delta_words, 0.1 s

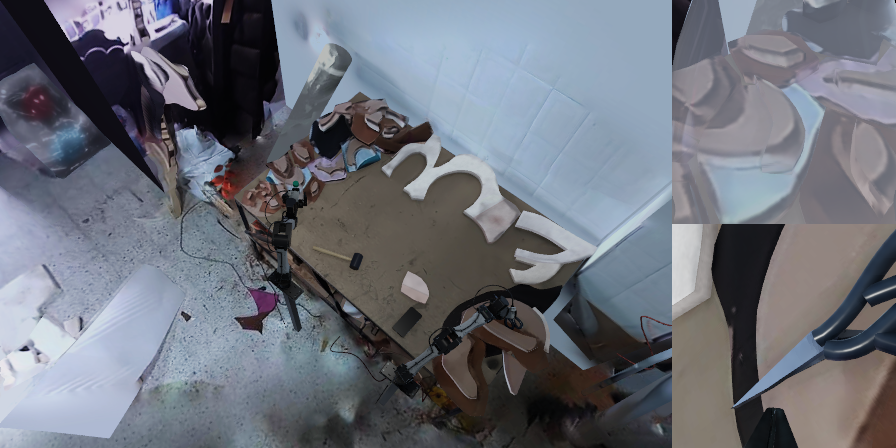R 869 2400 733, 61 69 39, -3 51 -86, 0. L -232 2398 1420, 10 27 96, 100 -1 -10, 97. Camera 2525, 0 89 45, 100 0 0

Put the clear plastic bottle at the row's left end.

R right 6 up 1 tipaway 1 L left 1 up 5 away 1 tipaway 1 open 1
